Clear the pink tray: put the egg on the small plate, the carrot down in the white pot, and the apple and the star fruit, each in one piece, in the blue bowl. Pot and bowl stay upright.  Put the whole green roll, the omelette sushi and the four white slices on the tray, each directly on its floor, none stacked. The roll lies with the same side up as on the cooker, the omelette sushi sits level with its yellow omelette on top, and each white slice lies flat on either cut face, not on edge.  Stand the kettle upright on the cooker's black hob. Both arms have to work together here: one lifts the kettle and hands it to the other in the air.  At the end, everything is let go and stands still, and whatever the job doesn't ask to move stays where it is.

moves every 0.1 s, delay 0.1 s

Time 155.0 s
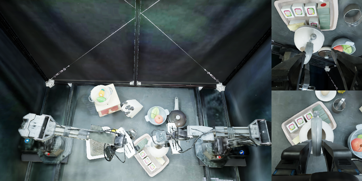C564 R542770301454589497512502401017 L510763299547588509454515587049

R473487497498490504490 L511492498508509497500
R477487499498492504490 L509494498507507497500
R481488499499494504490 L507495499506506498500
R487488499499497504490 L508494499506506498500
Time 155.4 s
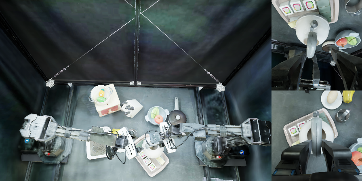C564 R535770300455589490524501403017 L513761299550586512462509592049

R492487499499499504490 L509493499506507498500
R494487499499500505490 L509494499506507498500
R495487500499501505490 L509493498506507497500
R495487500499501505490 L508494498506507497500
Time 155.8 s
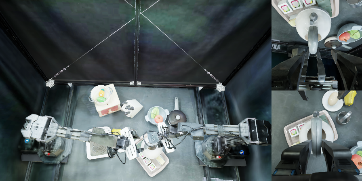C564 R534770300456589489526501403017 L516760298552584514468504595049

R496488500499501504490 L507495498506506498500
R497490500499500504490 L505496499504504498500
R497491501 L503497499502503499500
R498495501 L502498500
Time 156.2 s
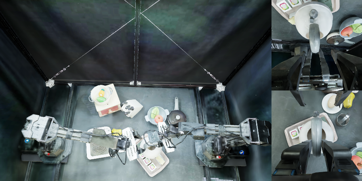C564 R533768300453587488526501403017 L517759298555582515473500596049

R499498500 L501498501
L501498501
hold
L501498501
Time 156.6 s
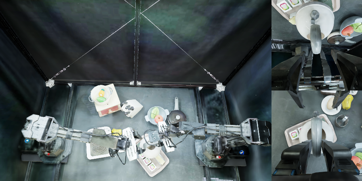C564 R533767300452587488525501403017 L518759298555582515474500597049

L501498501
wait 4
L505508500
L509514501
L510517501
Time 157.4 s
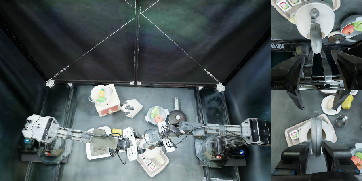C564 R533767300452587488525501403017 L519759298556582515475499597049

L509515501
L507512502
L506510503
L505509504
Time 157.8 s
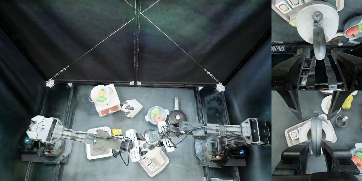C564 R533767300452587488525501403017 L522764297556582514477499597049

L505508504
L505508505
L505508506
L503506506
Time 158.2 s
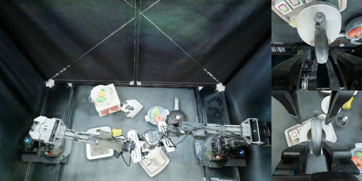C564 R533767300452587488525501403017 L524767296556582514477499597049

L501503505
L500501505
L500500505
L500500505
L500500505
L500500504
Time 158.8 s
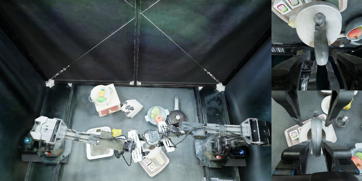C564 R533767300452587488525501403017 L524768297556582514476499597049

L500500502
hold
hold
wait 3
L500501500500499500460
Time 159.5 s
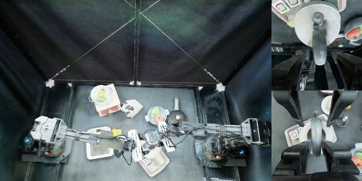C564 R533767300452587488525501403017 L524767298555582515475499597049

L500501500500499500460
L500501500501500500465
L500500499500501500481
L500500498500501500481
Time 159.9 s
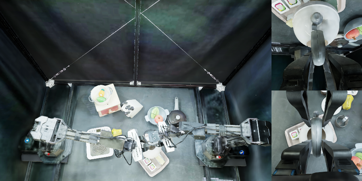C564 R533767300452587488526501403017 L524768298555582515474499597020

L500500499500500500481
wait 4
R500500500500501499526
R500500500500500499526
R499500501500500500521
R500500500500500500505
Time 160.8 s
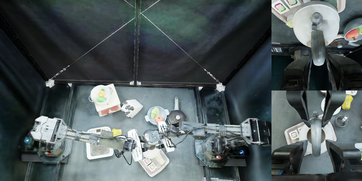C564 R533767300452587488525501403041 L524768298555582515474499597020

hold
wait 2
R509494503 L487499495
R517488506 L474499491
R525482508 L463497490
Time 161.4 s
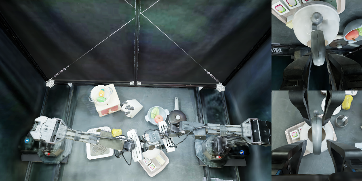C564 R534765300452587488526501403042 L522769298555582515474499597020

R530482510 L459496493
R534481510 L460497499
R536481511 L462498502
R529486509 L470499503
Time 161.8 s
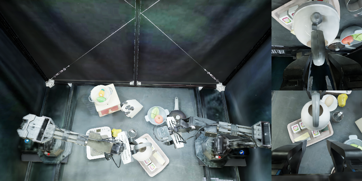C564 R543757304451586489526502403042 L510767295555582515474500597020

R517495504 L469499502
R507502500 L464501504
R503504499 L459501504
R502505500 L458501505
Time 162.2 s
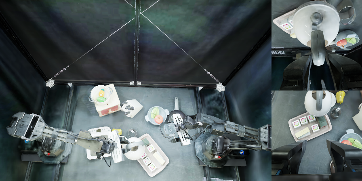C564 R549753306451586489525502403042 L499766296556582515474500597020

R501504500 L457502505
R501504500 L457504506
R501505500 L457505506
R501503500 L458506506
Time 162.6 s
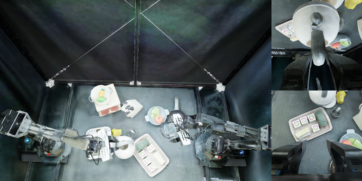C564 R549753306451586489525502403042 L485765298557581515475500597020

R501502500 L458508506
L457510507
L457510506
L458511507
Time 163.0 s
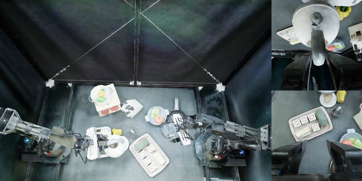C564 R549754306452587488525501403042 L471765300557581514475501597020

L458513507
L461514507501500503490
L472514505501500503490
L478517504501500503490
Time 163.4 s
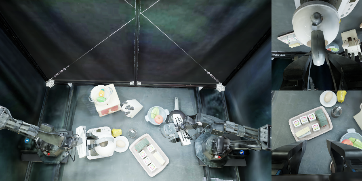C564 R549754305452587488525501403042 L458766302558580514475501597020

L480521504501499504490
L481521504501499504490
L484519504502500503490
L489519503502500503490
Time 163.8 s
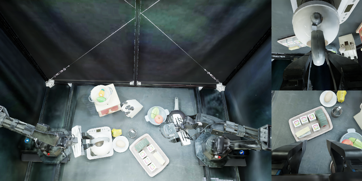C564 R549754305452587488525501403042 L452769303558580514474502597020

L494519502502500504490
L496518501501500504490
L497519501501500504490
L497519502501499503490
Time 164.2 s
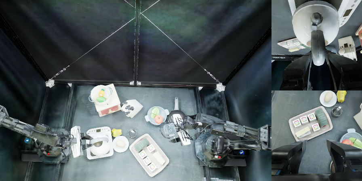C564 R549754305452587488525501403042 L451772302558580513475502597020

L497520502502499504490
L497518502502500504490
L497514502502500504490
L497512502502500504490
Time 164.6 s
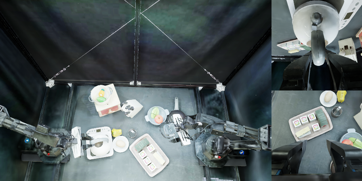C564 R549754305452587488525501403042 L451774303558580514475502597020

L496511502502500504490
L496512502501499504490
L497511502501500504490
L497508502501500503490
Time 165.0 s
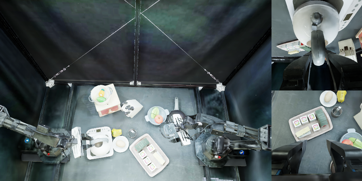C564 R549754305452587488525501403042 L451775303557581514475501597020

L499504501
L499503501
L499503501
L499503501
L499502501
L499502501
L499502501
L499501501500499501526
L499501501500499501526
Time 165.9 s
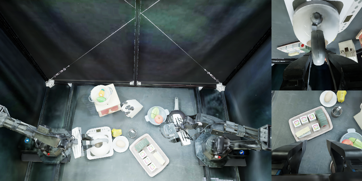C564 R549754305452587488525501403042 L451777303556581515475500597022

L499501501500500500520
hold
L501498500
L501497500
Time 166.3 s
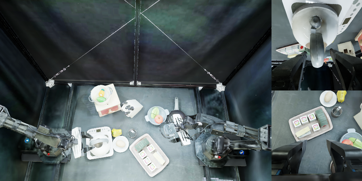C564 R549754305452587488525501403042 L450778303555582515475499597044

L501498500
L499484499
L497471498
L494453496
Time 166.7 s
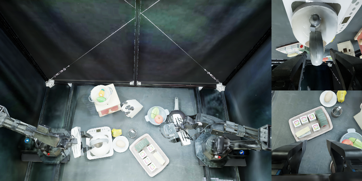C564 R549754305452587488525501403042 L449775304555582515474499597044

L493443494
L495460494
L498480496
L501492497
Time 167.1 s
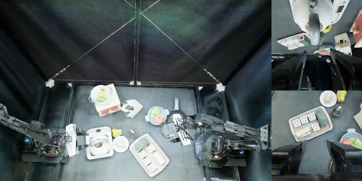C564 R549754305452587488525501403042 L447762303555582516474499596044

L502494497
L502495497
L502495496
L501496497
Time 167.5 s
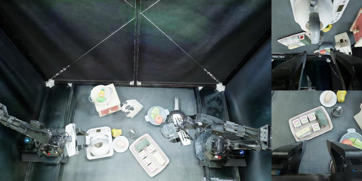C564 R549754305452587488525501403042 L447761303555582515474500597044

L501498498
hold
hold
hold
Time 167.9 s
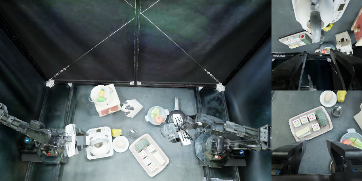C564 R549754305452587488525501403042 L447760302556582515475500597044

hold
hold
hold
hold
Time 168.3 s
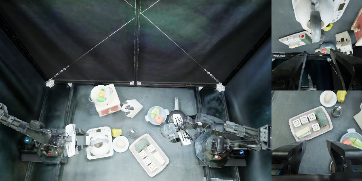C564 R549754305452587488525501403042 L447760302556581515475500597044

hold
hold
hold
hold
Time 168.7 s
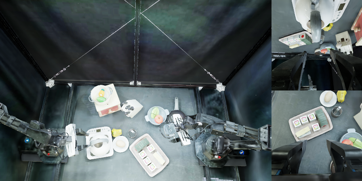C564 R549754305452587488525501403042 L447760302556582515475500597044

hold
hold
hold
hold
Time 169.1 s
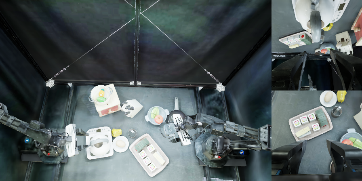C564 R549754305452587488525501403042 L447760302556582515475500597044

done
